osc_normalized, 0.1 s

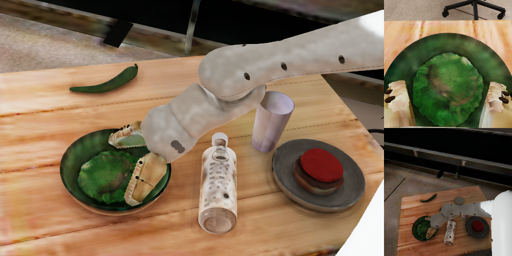R 485 142 42, -9 71 -70, 99 12 0, 130. Camera -110 220 704, 71 -24 -67, -20 -97 13

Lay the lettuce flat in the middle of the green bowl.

[-0.001, 0.000, -0.002, 0.000, 0.000, 0.000, -0.69]
